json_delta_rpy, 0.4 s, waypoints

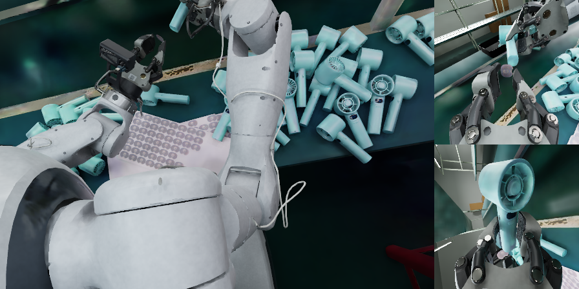R 506 -243 232, 72 57 -39, -19 -38 -90, 30. L 424 -156 228, 78 -63 1, -61 -76 -21, 18. Camera 12 -343 800, 24 14 -96, -15 -97 -18

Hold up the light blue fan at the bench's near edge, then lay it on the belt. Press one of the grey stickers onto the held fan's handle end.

{"right": {"position": {"x": 3.9, "y": 3.1, "z": 4.0}, "rotation": {"roll": 2.5, "pitch": 2.9, "yaw": -1.3}, "grip": 0.09}, "left": {"position": {"x": 2.0, "y": -1.6, "z": -0.5}, "rotation": {"roll": -0.1, "pitch": 0.0, "yaw": 0.3}, "grip": 0.13}}
